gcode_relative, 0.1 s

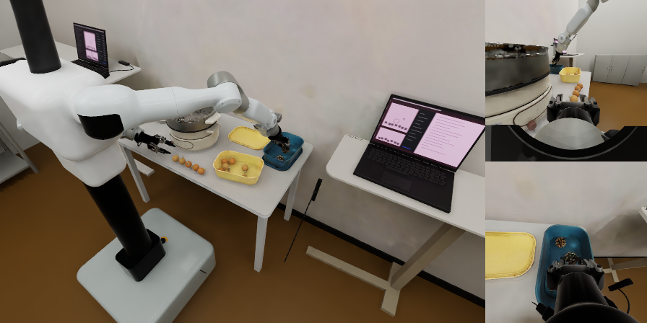R 738 -440 60, 54 -15 -83, -1 -98 18, 38. L 362 41 79, 33 -89 -31, -94 -35 0, 57. Camera -252 -836 913, 61 42 -68, 57 -82 0

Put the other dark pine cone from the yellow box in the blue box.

T1 G91 G1 X0.7 Y0.0 Z-2.2 A0.0 B0.0 C0.0 S26.7
T2 G91 G1 X0.0 Y0.0 Z0.0 A0.0 B0.0 C0.0 S57.5
